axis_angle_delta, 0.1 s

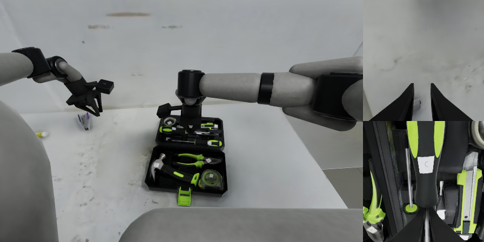R 485 36 65, 1 0 -100, 100 -10 1, 4. L 528 364 116, -3 -25 -97, -100 9 1, 19. Base. Camera 62 60 543, 70 1 -71, 1 -100 -1

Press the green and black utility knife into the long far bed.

right position: -0.1 0.1 -1.8; rotation: 0.33 0.84 0.42 0.2; gripper: 0.0
left position: 0.0 0.0 0.0; rotation: 0.14 0.37 0.92 0.1; gripper: 2.1
base: 0.0 0.0 0.0
